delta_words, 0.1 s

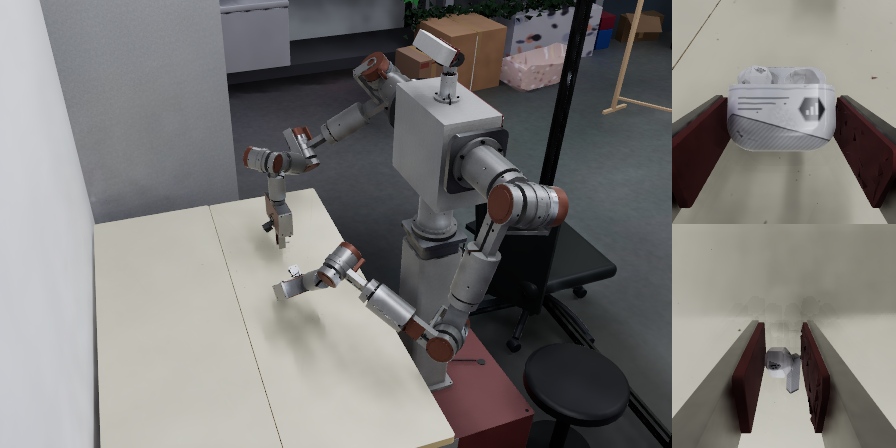R -180 1250 1719, 1 100 1, -37 0 93, 18. L -132 1217 1457, -38 65 65, 86 -1 51, 53. Camera 1290, 0 56 83, 100 0 0

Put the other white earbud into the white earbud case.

R up 12 near 1 tipaway 0 close 3 L right 1 up 2 away 4 tipaway 0 close 41
